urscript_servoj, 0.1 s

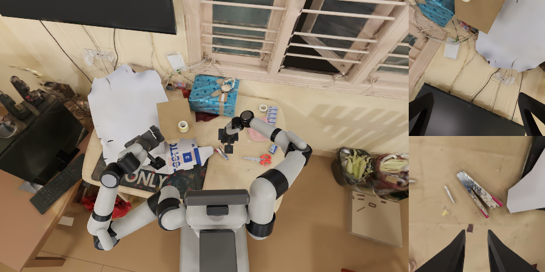R joints -59 39 -67 -90 -34 -44 -65, 412 -75 120, -6 9 -99, 5 99 9, 23. L joints 41 73 126 -140 30 -35 -92, 280 254 468, 77 2 -63, -35 85 -40, 89. Camera -153 21 1267, 47 2 -88, -1 -100 -2
servoj([-1.0371, 0.6764, -1.1696, -1.5746, -0.5861, -0.7616, -1.1363]) # right
rq_move(190) # right
servoj([0.7210, 1.2739, 2.1941, -2.4409, 0.5212, -0.6097, -1.6040]) # left
rq_move(2) # left

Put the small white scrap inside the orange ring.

servoj([-0.9926, 0.6764, -1.1654, -1.5598, -0.7903, -0.8915, -1.0386]) # right
rq_move(187) # right
